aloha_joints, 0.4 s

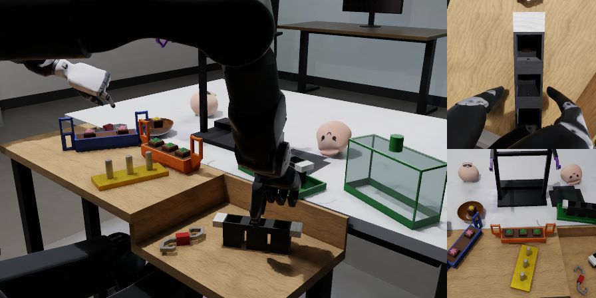R joints -77 -57 130 8 23 -4 -22, 439 -310 -1, -8 14 -99, 88 48 0, 50, tips -4 89 170, -5 155 186, -15 93 120, -33 96 122, -55 97 119. L joints -63 63 -85 32 67 -21 41, 535 342 82, 58 14 -81, 24 -97 0, 34, tips -1 109 159, -1 165 168, 8 104 106, 27 105 107, 46 109 110. Camera -155 -801 418, 67 66 -34, 70 -72 -1
[-1.092, 1.101, -1.487, 0.557, 1.178, -0.369, 0.708, 0.38, -0.001, 0.109, 0.159, -0.001, 0.165, 0.168, 0.008, 0.104, 0.106, 0.027, 0.105, 0.107, 0.046, 0.109, 0.110, -1.339, -0.986, 2.277, 0.139, 0.409, -0.074, -0.390, 0.58, -0.004, 0.089, 0.170, -0.005, 0.155, 0.186, -0.015, 0.093, 0.120, -0.033, 0.096, 0.122, -0.055, 0.097, 0.119]

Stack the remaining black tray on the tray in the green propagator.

[-1.092, 1.101, -1.487, 0.557, 1.178, -0.369, 0.708, 0.38, -0.001, 0.109, 0.159, -0.001, 0.166, 0.168, 0.008, 0.104, 0.106, 0.027, 0.105, 0.107, 0.046, 0.109, 0.110, -1.271, -0.926, 2.265, 0.220, 0.412, -0.094, -0.416, 0.64, -0.004, 0.089, 0.170, -0.005, 0.155, 0.186, -0.015, 0.093, 0.120, -0.033, 0.096, 0.122, -0.055, 0.097, 0.119]
